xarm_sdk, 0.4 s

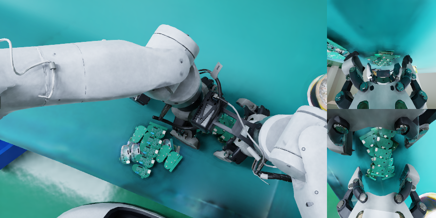R 413 -82 7, 7 40 -91, 99 -16 1, 109. L 417 -23 7, -6 -37 -93, 99 -16 0, 109. Camera 246 -3 921, 17 7 -98, 37 -93 0
right.set_servo_cartesian([412.8, -81.7, 7.1, 179.6, -23.9, 80.9])
right.set_gripper_position(769)
left.set_servo_cartesian([417.0, -22.6, 6.5, -179.7, 22.2, 81.0])
left.set_gripper_position(769)

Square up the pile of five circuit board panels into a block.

right.set_servo_cartesian([410.1, -80.5, 2.2, 179.9, -23.9, 81.0])
right.set_gripper_position(761)
left.set_servo_cartesian([417.2, -22.6, 1.2, -179.8, 22.2, 81.0])
left.set_gripper_position(764)
